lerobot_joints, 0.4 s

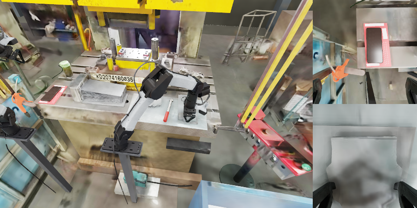R joints -53 128 100 -62 -1 37, 258 -650 23, 1 2 -100, -100 0 -1, 77. L joints 13 78 98 -85 6 12, 274 354 300, 43 -1 -90, -1 -100 1, 98. Camera -450 -548 770, 72 9 -69, 14 -99 1
{"right_j1.pos": -53.0, "right_j2.pos": 128.3, "right_j3.pos": 99.9, "right_j4.pos": -61.8, "right_j5.pos": -0.8, "right_j6.pos": 36.9, "right_grip.pos": 79, "left_j1.pos": 12.7, "left_j2.pos": 78.0, "left_j3.pos": 97.9, "left_j4.pos": -85.0, "left_j5.pos": 5.9, "left_j6.pos": 11.7, "left_grip.pos": 100}

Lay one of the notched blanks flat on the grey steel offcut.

{"right_j1.pos": -53.4, "right_j2.pos": 128.3, "right_j3.pos": 99.9, "right_j4.pos": -61.8, "right_j5.pos": -0.7, "right_j6.pos": 36.9, "right_grip.pos": 64, "left_j1.pos": 12.7, "left_j2.pos": 78.0, "left_j3.pos": 97.9, "left_j4.pos": -85.0, "left_j5.pos": 5.9, "left_j6.pos": 11.7, "left_grip.pos": 100}
